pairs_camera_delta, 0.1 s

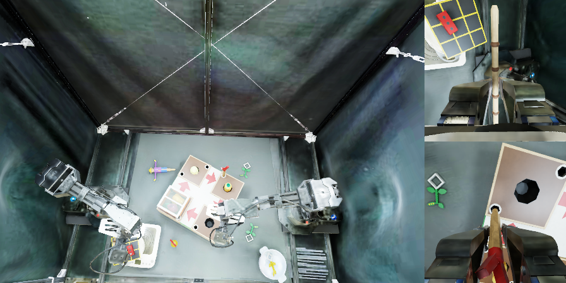R 52 317 1040, -3 43 90, -97 -23 8, 14. L -359 324 922, -53 34 77, -84 -27 -46, 6. Camera 1244, 3 -43 -90

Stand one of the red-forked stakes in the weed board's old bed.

R: position x=+1 y=+3 z=+5 rotation rx=+0.5 ry=+0.8 rz=+0.2 grip=-14 | L: position x=+0 y=+0 z=+0 rotation rx=-0.1 ry=+0.1 rz=-0.1 grip=-6
